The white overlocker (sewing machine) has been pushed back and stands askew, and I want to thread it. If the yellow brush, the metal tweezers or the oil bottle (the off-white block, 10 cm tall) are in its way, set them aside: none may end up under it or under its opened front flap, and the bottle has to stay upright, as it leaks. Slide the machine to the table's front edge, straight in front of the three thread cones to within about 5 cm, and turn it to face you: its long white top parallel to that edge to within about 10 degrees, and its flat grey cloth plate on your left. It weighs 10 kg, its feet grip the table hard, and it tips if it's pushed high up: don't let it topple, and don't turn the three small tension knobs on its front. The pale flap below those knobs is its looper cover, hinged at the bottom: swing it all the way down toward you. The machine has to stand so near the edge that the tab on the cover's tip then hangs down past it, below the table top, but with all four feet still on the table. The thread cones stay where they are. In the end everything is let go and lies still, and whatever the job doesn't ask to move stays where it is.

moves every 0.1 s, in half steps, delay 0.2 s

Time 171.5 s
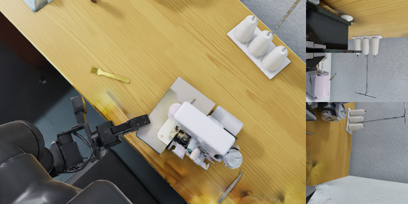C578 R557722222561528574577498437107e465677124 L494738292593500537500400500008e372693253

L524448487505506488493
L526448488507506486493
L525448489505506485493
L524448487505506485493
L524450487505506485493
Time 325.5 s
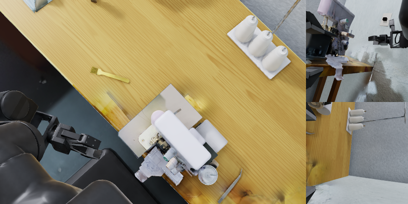C578 R557722222561528574577498437107e465677124 L461749273595498470493596473063e368687270

hold
hold
hold
hold
hold
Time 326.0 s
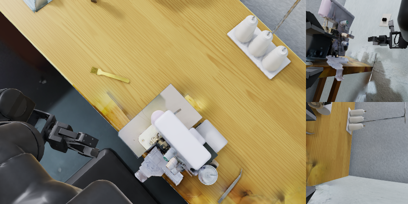C578 R557722222561528574577498437107e465677124 L460748274595499469493596473063e367685271

hold
hold
hold
hold
hold
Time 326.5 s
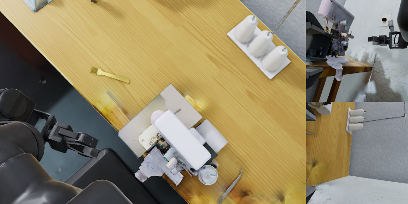C578 R557722222561528574577498437107e465677124 L460748274595499469493596472063e367685271

hold
hold
hold
hold
hold
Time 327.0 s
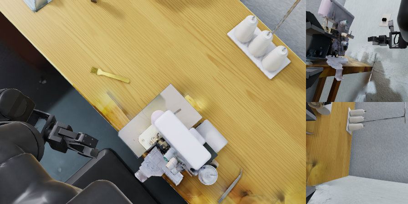C578 R557722222561528574577498437107e465677124 L460748274595499469493596472063e367685271

done
